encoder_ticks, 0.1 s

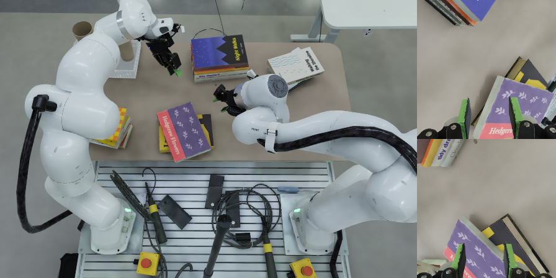R joints 40 -17 7 -151 25 165 64, 373 -28 147, 33 43 -84, -52 -65 -55, 46. L joints -32 15 20 -102 -33 98 37, 515 149 150, -33 -41 -85, -53 -66 53, 46. Camera -215 16 1171, 40 0 -92, 0 -100 0
2508,1850,2132,331,2330,3925,2781,46,1683,2217,2270,892,1668,3163,2469,46

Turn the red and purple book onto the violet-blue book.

2439,1820,2255,305,2254,3936,2961,46,1683,2204,2263,879,1695,3144,2504,46
